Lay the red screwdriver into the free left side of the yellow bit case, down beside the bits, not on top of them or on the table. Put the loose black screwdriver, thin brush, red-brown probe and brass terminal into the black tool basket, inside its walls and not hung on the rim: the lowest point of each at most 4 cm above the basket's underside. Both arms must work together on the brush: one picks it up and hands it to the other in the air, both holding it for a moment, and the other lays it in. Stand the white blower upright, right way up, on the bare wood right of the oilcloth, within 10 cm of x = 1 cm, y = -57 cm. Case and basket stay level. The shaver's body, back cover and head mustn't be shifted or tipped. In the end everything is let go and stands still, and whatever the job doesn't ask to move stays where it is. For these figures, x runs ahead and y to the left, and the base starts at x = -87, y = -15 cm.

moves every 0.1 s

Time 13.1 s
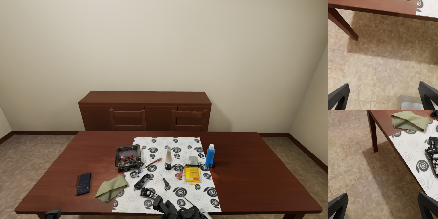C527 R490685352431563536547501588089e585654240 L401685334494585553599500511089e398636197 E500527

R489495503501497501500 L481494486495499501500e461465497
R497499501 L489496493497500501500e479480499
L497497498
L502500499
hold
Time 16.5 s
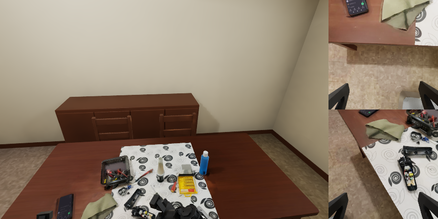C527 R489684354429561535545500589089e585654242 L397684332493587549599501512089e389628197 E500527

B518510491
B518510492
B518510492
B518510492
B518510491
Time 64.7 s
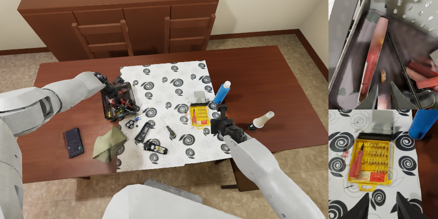C563 R565696334493577564599500510034e609635200 L423723387518597516567500426015e397603294 E517563

L498499499
hold
hold
L500492500
L500485500
L501466499501502500500
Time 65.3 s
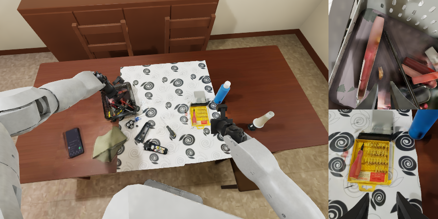C563 R565696334493577564599500510034e609635200 L423720385517597515566500425015e394601293 E517563

L502452497501503500500
L520456487501515499505
L537468478501525498505
L553485467500532498508
L563494462499533497506
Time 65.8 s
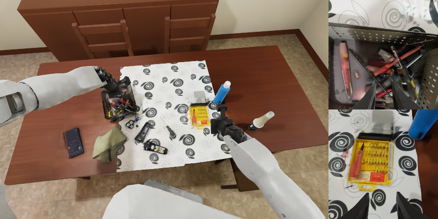C563 R565696334493577564599500510034e609635200 L438706374523597507534499406022e384591292 E517563

L560496464500533497508e505503503
L559495467500533497506e508506504
L560496466501533497508
L561497463500533497506
L562497463499533497508
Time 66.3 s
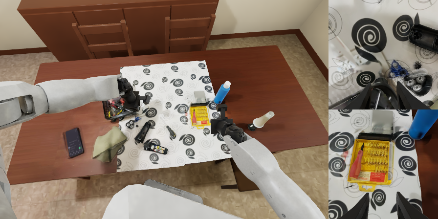C563 R565696334493577564599500510034e609635200 L462707356525596493481498402032e388593294 E517563

L562494467500533497505
L563493468501533497508
L564494466500533496506
L561498467500530497507e532517512
L559502467500527497505e535520509
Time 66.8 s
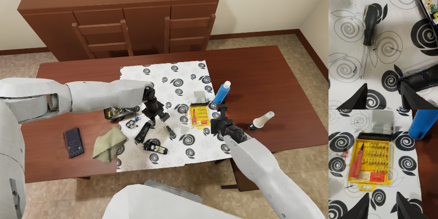C563 R564696334493577564599500510034e609635200 L489707339519596479430498429042e400598301 E517563

L552513469500518497500
L543522469499510499500
L528521478499504500500
L518516487
L507507497
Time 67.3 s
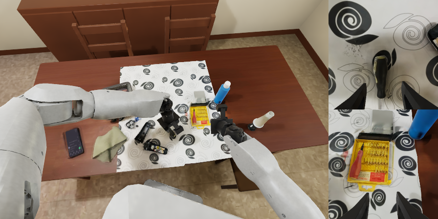C563 R564696334493577564599500510034e609635200 L509714327518595474418500443044e414607303 E517563

L502502501
hold
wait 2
L501506501
L502513502
L503520500
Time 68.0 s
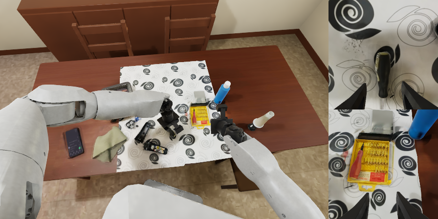C563 R564696334493577564599500510034e609635200 L509718329518595476419500442044e416608302 E517563

L505524496499499500500
L504520495
L502514495e507511492
L502505497499501499489e502507494
L500502497499500500489
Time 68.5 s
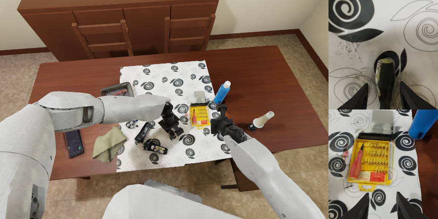C563 R564696334493577564599500510034e609635200 L510725328518595475419500441037e420613300 E517563

L500500497500500500460
L500499499500500500467
L501499500500500500479
L500499500500500500480
L501499499500501500480
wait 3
L500492499
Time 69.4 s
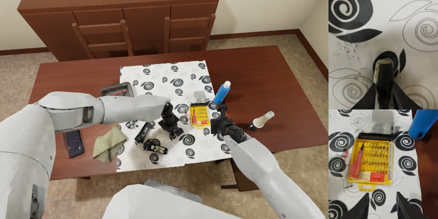C563 R564696334493577564599500510034e609635200 L510725328518595475419500442021e419612300 E517563

L500485499
L499466501500499499490
L496451507
L479453523500488500490
L464462538501478500490
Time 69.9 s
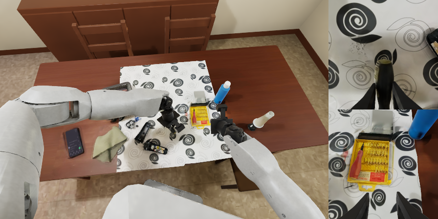C563 R565696334494577564599500510034e609635200 L508708330521595476424500435021e410607301 E517563

L448481544501471501490
L440495544501469501490
L440504539499469501490e469496478
L440505537498469502490e474498479
L442506536499469501490
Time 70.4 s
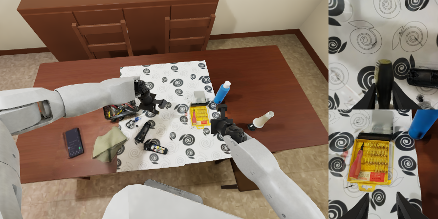C563 R564696334493577564599500510034e609635200 L482705353530595491469500405021e395602294 E517563

L443504537499469501490
L443501541500469501490
L443501541500469501490
L443502540499469501490
L444503539499469501490
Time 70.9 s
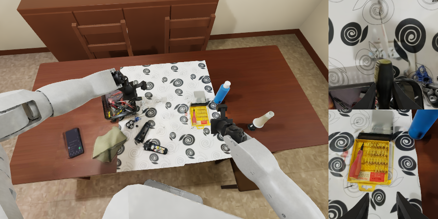C563 R565696334493577564599500510034e609635200 L456705374530595508524500403021e390601289 E517563

L444503540500469501490
L446503539500470500490e505511494
L458517529499477500490e515517497
L473535516499484500490
L493539502498492499490
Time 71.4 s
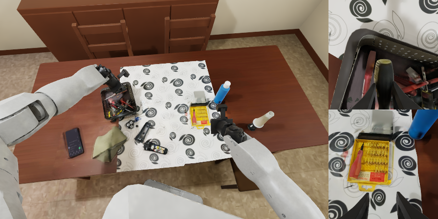C563 R565696334493577564599500510034e609635200 L434710390523595519560502420021e394606288 E517563

L504531499499498499490
L505518500
L503509504
L501502504501499499514
L499499503500499499514
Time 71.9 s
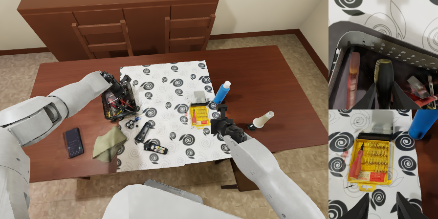C563 R565696334493577564599500510034e609635200 L435721389523596518561500421026e401611289 E517563

L500499501500500500513
L500498502
L500498502
L499497502
L500498502
L500498501
L500498501
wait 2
L500491501
L500483501
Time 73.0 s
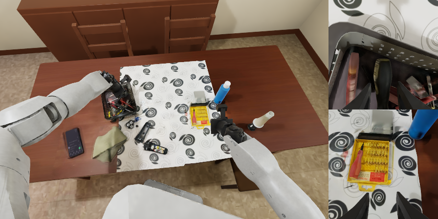C563 R565696334493577564599500510034e609635200 L435719389523596518561500421033e399610289 E517563

L497462499
L492447497
L482442492
L475445488
L478463486
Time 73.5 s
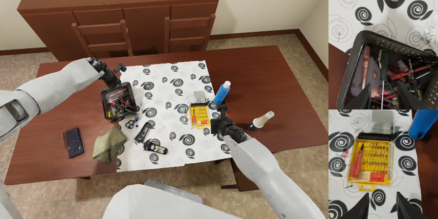C563 R565696334493577564599500510034e609635200 L432694388524595519562500421033e384599285 E517563

L484478488
L495492492
L501499493
L501502496
L501502497
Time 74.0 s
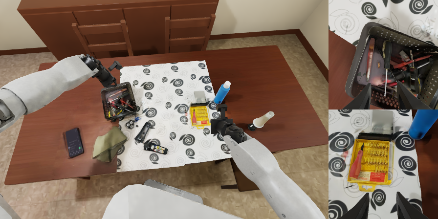C563 R565696334493577564599500510034e609635200 L428689386523595520562501421033e379595283 E517563

L501501497
L501501497
L500501497
L501501498
hold
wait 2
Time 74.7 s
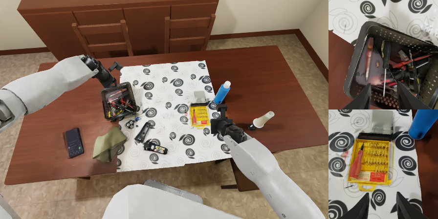C563 R565696334493577564599500510034e609635200 L428690386523595519562501421033e379595283 E517563

hold
hold
hold
hold
hold
